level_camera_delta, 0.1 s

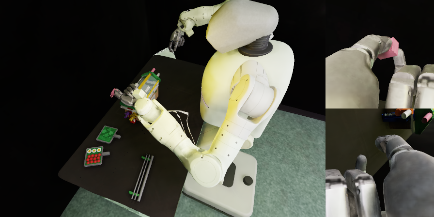R 82 664 1122, -12 62 -77, 32 -71 -62, 27, tips -32 -79 199, -28 -110 198, -15 -76 100, 4 -80 92, 22 -87 79. L -226 568 597, -88 -37 30, 9 49 87, 11, tips -29 94 190, -30 113 190, -12 79 98, 5 80 91, 24 86 80. Camera 863, 0 76 65, 100 0 0

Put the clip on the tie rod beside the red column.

R500500500500500500502t500499500i500500500l500500500 L503517501509502480489t500500500m500500500r500500500
